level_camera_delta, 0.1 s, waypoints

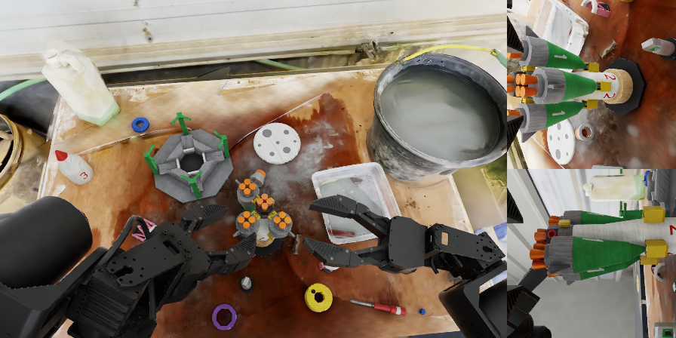R 96 537 160, -97 -1 25, -25 -1 -97, 57. L -29 523 151, 50 70 51, -72 1 69, 58. Camera 761, 0 90 44, 100 0 0

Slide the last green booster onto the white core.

R500500500501500500501 L500499501501501501501
